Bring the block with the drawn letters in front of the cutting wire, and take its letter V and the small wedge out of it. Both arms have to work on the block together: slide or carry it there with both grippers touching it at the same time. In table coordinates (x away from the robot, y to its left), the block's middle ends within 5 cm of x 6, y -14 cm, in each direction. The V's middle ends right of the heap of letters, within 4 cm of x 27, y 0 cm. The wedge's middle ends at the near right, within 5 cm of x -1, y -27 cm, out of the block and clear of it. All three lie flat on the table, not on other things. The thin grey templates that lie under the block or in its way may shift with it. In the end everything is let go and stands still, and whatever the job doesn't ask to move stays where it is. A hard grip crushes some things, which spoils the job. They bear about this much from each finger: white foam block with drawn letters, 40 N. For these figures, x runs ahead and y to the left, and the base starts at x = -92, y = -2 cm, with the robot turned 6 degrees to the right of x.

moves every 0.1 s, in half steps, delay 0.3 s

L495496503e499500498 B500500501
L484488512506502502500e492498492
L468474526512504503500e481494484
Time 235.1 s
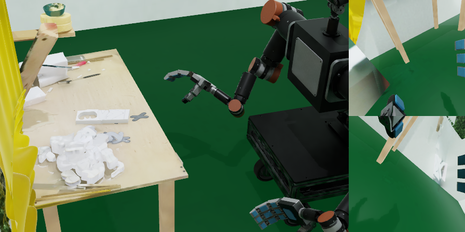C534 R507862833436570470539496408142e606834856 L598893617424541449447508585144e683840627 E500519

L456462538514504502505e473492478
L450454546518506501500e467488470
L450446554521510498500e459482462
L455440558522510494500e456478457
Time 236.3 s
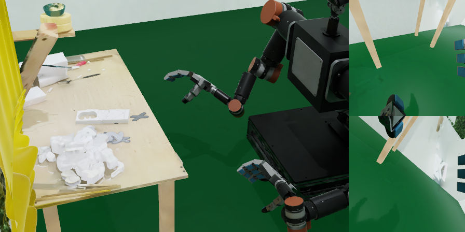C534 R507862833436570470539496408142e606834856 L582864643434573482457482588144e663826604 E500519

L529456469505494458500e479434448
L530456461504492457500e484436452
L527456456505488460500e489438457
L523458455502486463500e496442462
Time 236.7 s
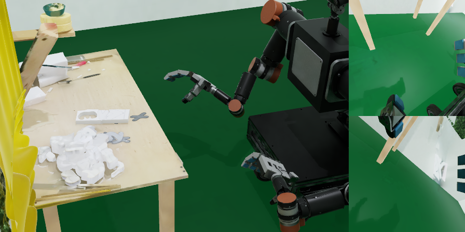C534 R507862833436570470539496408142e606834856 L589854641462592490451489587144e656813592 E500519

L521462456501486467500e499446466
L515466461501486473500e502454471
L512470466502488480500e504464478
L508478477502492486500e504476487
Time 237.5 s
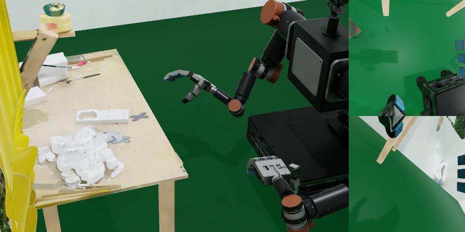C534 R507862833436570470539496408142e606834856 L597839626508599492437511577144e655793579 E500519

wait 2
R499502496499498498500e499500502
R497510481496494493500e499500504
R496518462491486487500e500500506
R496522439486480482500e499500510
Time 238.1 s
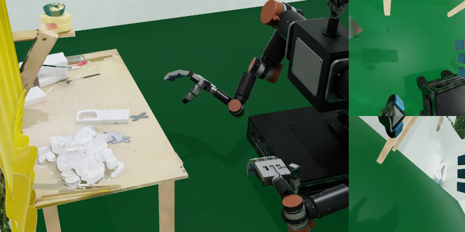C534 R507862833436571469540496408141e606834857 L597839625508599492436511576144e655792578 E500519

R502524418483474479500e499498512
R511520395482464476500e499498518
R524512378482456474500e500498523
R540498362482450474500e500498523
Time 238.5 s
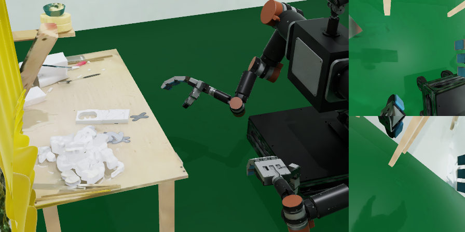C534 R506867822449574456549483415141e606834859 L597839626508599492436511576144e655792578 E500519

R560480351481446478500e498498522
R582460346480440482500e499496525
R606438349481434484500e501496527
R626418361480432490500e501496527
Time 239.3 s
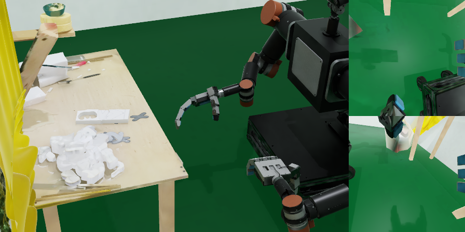C534 R538853761527563427585449487142e606832869 L597839626508599492436511576144e655792578 E500519

R654384474480444513500e500494521
R641394492482450514500e501494519
R621408505486460515500e500496515
R601424511486468513500e501496513
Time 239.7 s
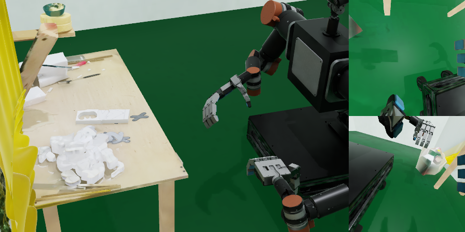C534 R574827746557556440582456536142e606831874 L597839626508599492436511576144e655792578 E500519

R573446514489476509500e501498511
R539470511495486505500e500498506
R513490504e499500502
hold
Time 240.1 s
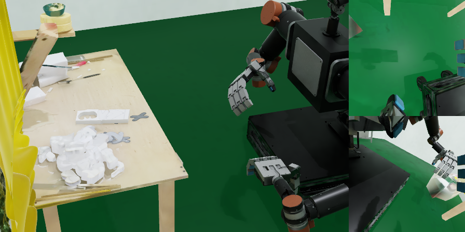C534 R598809747567557452572469563142e606830877 L597839626508599492436511576144e655792578 E500519

hold
hold
hold
R500488500 L500488500
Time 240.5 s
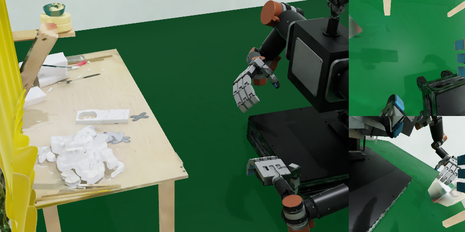C534 R602806748568557454569471566142e606830877 L597839626508599492436511576144e655792578 E500519

R500476500 L502476501
R500478500 L500480500
R500474500 L500476500
R500472500 L500474500
R502476501 L500476500
R500478500 L500478500
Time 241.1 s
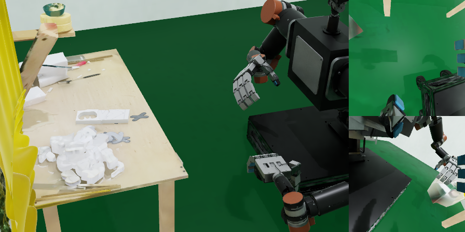C534 R601802748568557454569471566141e606828877 L597835626508599492436511576144e655789578 E500519

R500474500 L500474500
R500476500 L500476500
R500476500 L500478500
R500472500 L500474500
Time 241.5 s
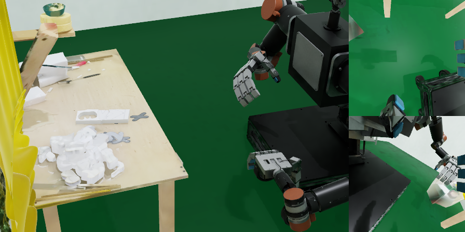C534 R601798748568557454569471566141e607823877 L597831626508599492436511576144e655785578 E500519

R502476501 L502476501
R502478501 L500478500
R500474500 L500474500
R500476500 L500476500
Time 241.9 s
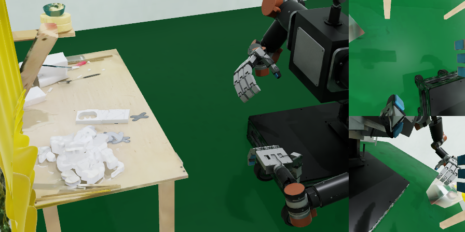C534 R601793748568557454569471566141e607818877 L597826626508599492436511576144e655779578 E500519

R500478500 L500478500
R500474500 L500474500
R500476500 L500476500
R500476500 L500478500
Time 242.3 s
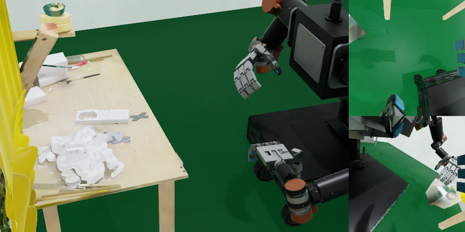C534 R602788748568557454569471566141e608814877 L597821626508599492436511576144e655775578 E500519

R500472500 L500474500
R500476500 L500476500
R500478500 L500478500
R500474500 L500474500
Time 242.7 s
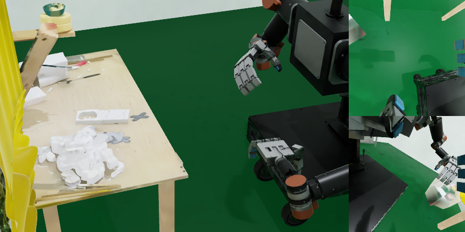C534 R601783748568557454569471566141e608809877 L597816625508599492436511576144e655770578 E500519

R502476501 L502476501
R502478501 L500478500
R500474500 L500474500
R500476500 L499476502
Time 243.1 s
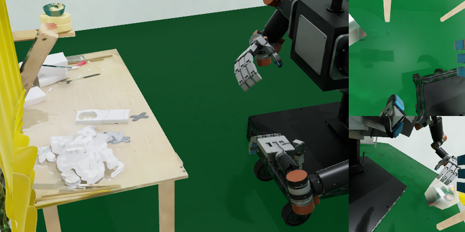C534 R602779748568557454569471566141e608804877 L597812625508599492436511576144e655765578 E500519

R500476500 L500478500
R500472500 L500474500
R500476500 L500476500
R500478500 L500478500
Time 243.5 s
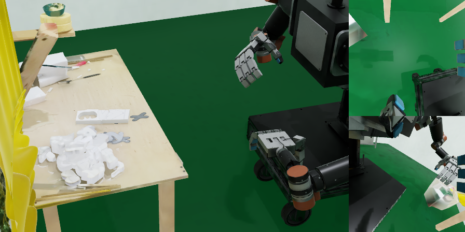C534 R602774748568557454569471566141e608800877 L597807626508599492436511576144e655761578 E500519

R500474500 L500474500
R500476500 L502476501
R500478500 L500478500
R500472500 L500476500
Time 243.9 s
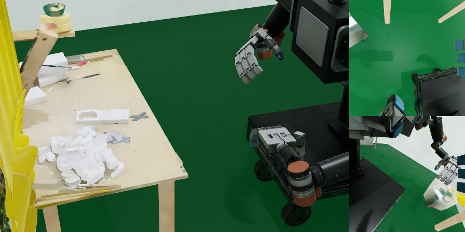C534 R602769748568557454569471566141e608795877 L597802625508599492436511576144e655756578 E500519

R500476500 L500476500
R500478500 L500476500
R500474500 L500474500
R502476499 L500478500
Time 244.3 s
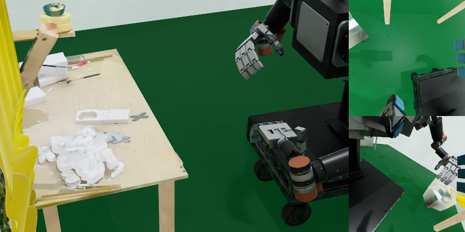C534 R602765748568557454569471566141e608790877 L597798625508599492436511576144e655751578 E500519

R502476501 L500478500
R500472500 L500474500
R500476500 L500476500
R500478500 L500478500
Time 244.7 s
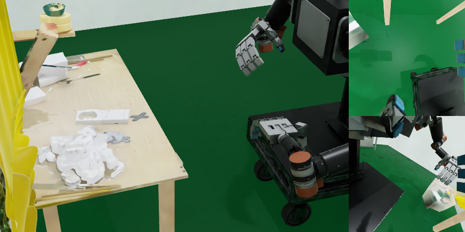C534 R602760748568557454569471566141e608786876 L597793625508599492436511576144e655747578 E500519

R500474500 L500474500
R500476500 L502476501
R500476500 L500478500
R500472500 L500474500
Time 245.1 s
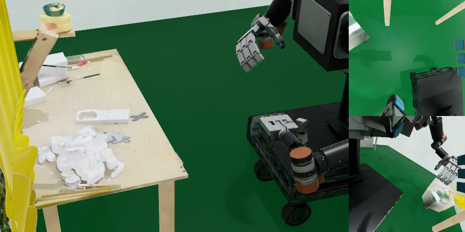C534 R602755748568557454569471566141e608781877 L597788625508599492436511576144e655742578 E500519

R500476500 L499476502
R500478500 L500478500
R500474500 L500474500
R500476500 L500476500
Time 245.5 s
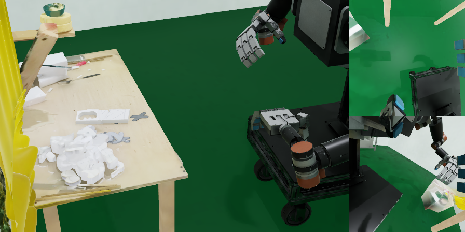C534 R602750748568557454569471566141e608776877 L597783625508599492436511576144e655737578 E500519

R500476500 L500478500
R502472501 L500474500
R502476501 L502476501
R500478500 L500478500
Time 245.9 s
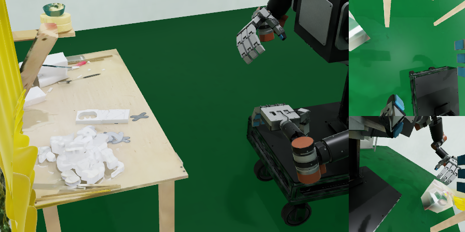C534 R602746748568557454569471566141e608772877 L597779625508599492436511576144e655733578 E500519

R500474500 L500474500
R500476500 L500476500
R500476500 L500478500
R500472500 L500474500
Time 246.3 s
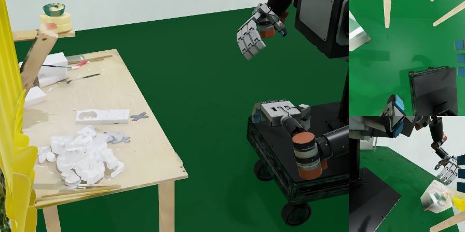C534 R602741748568557454569471566141e609767877 L597774625508599492436511576144e655728578 E500519

R500476500 L500476500
R500478500 L500478500
R500474500 L500474500
R500476500 L502476501
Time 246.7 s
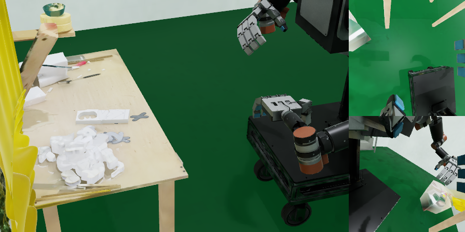C534 R602736748568557454569471566141e609762877 L597769625508599492436511576144e655723578 E500519

R500478500 L500478500
R500472500 L500474500
R502476501 L499476502
R500478500 L500478500
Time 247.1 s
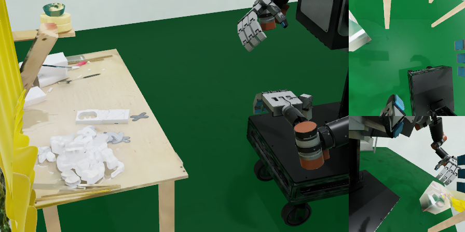C534 R602732748568557454569471566141e609758877 L597765625508599492436511576144e655719578 E500519

R500474500 L500474500
R500476500 L500476500
R500476500 L500478500
R500472500 L500474500
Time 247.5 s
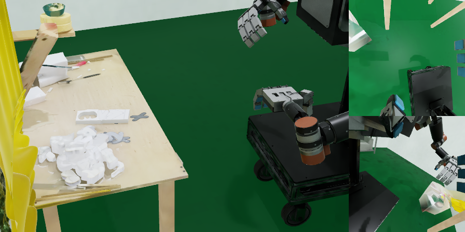C534 R602727748568557454569471566141e609753877 L597760625508599492436511576144e655714578 E500519

R500476500 L502476501
R500490500 L500490500
hold
hold
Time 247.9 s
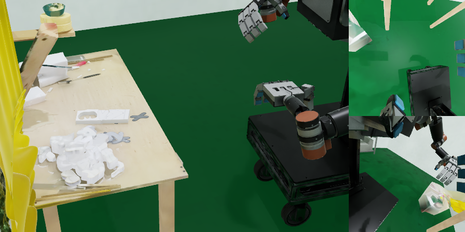C534 R602722748568557454569471566141e609748877 L597755625508599492436511576144e655709578 E500519

hold
B505500499
B510500498
B515500498
B518500498
B520500497
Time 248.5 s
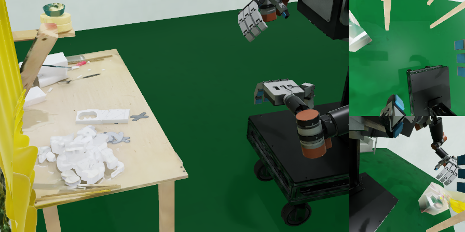C534 R601722748568557454569471566141e608748876 L597755625508599492436511576144e655708578 E500519

B520500497
B521500497
B521500497
B521500497
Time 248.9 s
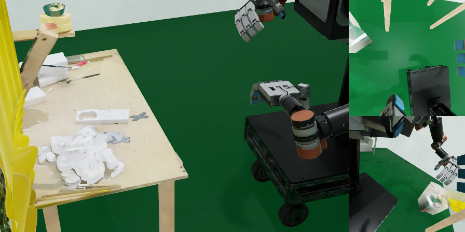C534 R598722747568557453569471566141e605748875 L593755624508599492436511576144e651708577 E500519

B521500497
B521500496
B520500496
B520500496
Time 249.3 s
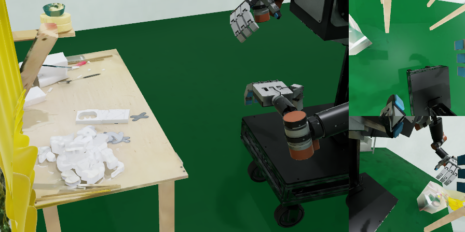C534 R593722746568557453570471566141e600748874 L587755623508599492437511577144e645708576 E500519

B520500497
B520500497
B521500497
B521500496
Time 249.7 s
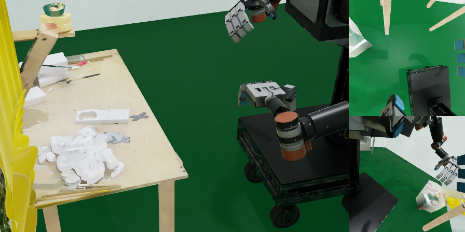C534 R588722745567557453570471565141e596748874 L582755623508599492437511577144e639708574 E500519

B521500496
B521500496
B520500496
B520499497
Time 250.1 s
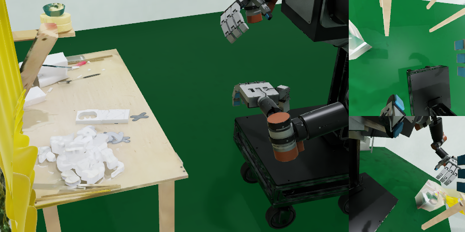C534 R583722744567557452570471565141e592748873 L576755622508599492438511577144e633708573 E500519

B520499497
B520499497
B521499497
B521499497
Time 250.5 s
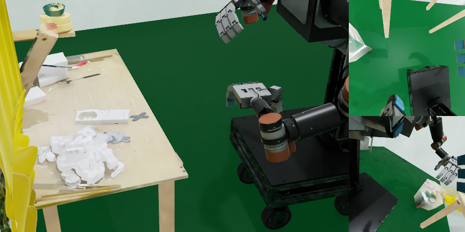C534 R578722743567557452571471565141e588748872 L571755621508599492438511578144e627708572 E500519

B521499496
B521499496
B521499496
B521499496
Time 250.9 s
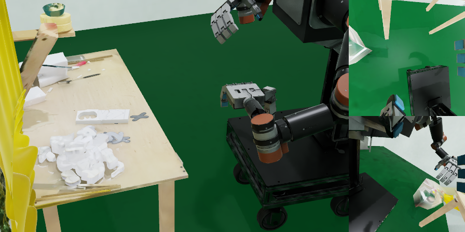C534 R573722743567557452571471564141e584748871 L565755620508599492439511578144e622708571 E500519

B520499497
B520498497
B520498497
B521498496
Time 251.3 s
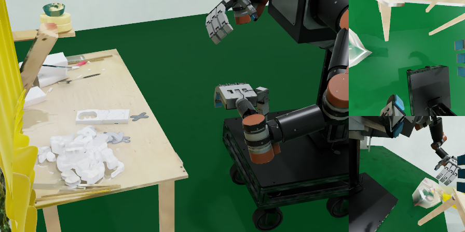C534 R568722742566557451572471564141e580748870 L559755619508599492439511578144e615708570 E500519

B521499496
B521499496
B521499497
B521499497
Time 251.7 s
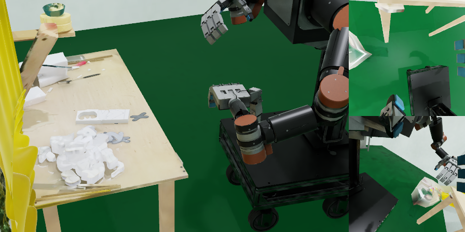C534 R563722741566557451572471563141e575748869 L554755618508599492439511579144e610708569 E500519

B521498497
B520498497
B520498496
B520499496
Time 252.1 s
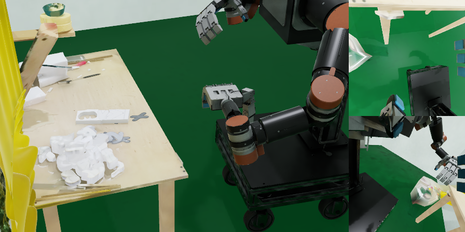C534 R558722740566557450572471563141e571748868 L548755618508599492440511579144e604708567 E500519

B520499496
B521499496
B521499497
B521499497
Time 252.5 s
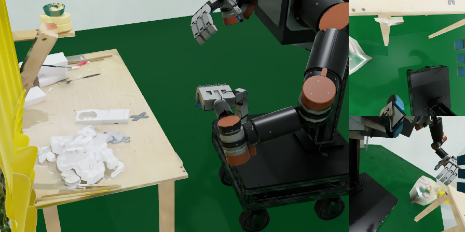C534 R553722740565557450573471562141e567748867 L542755617508599492440511580144e598708567 E500519

B521499497
B521498497
B521498496
B521498496
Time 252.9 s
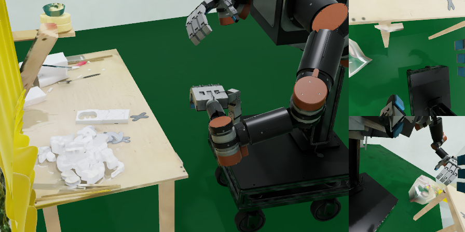C534 R548722739565557450573471562141e563748866 L537755616508599492441511580144e592708566 E500519

B521499496
B520499496
B520499497
B520499497
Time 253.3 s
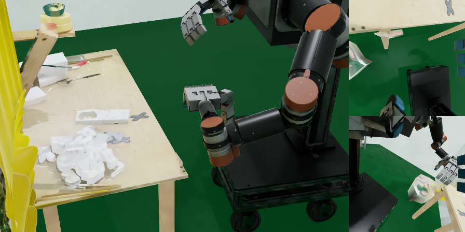C534 R543722738565557449573471562141e559748866 L531755616508599492441511580144e586708565 E500519

B520499497
B521498497
B521498496
B521498496
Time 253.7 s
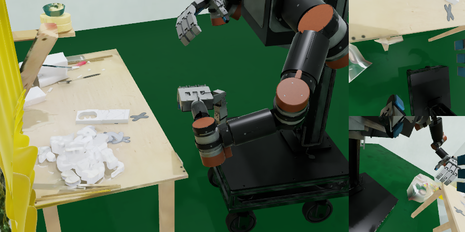C534 R538722737565557449574471561141e554748865 L525755615508599492442511581144e580708564 E500519

B521499496
B521499497
B521499497
B521499497
